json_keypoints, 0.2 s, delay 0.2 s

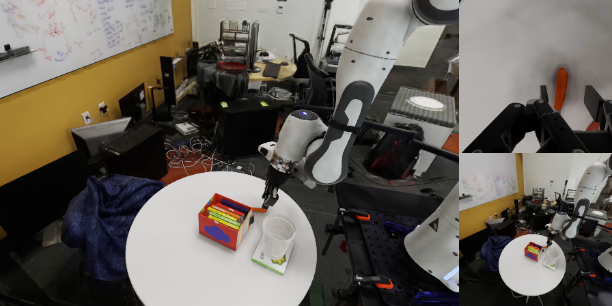R 453 -143 52, 19 2 -98, -7 100 0, 44. Camera 486 473 668, 13 -81 -57, -98 -19 4
{"arm": {"points": [430.2, -144.6, 169.9, 454.9, -174.7, 51.9, 450.4, -110.5, 52.1]}}

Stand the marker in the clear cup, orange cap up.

{"arm": {"points": [438.0, -142.1, 137.0, 464.2, -172.0, 19.3, 461.3, -107.9, 19.9]}}
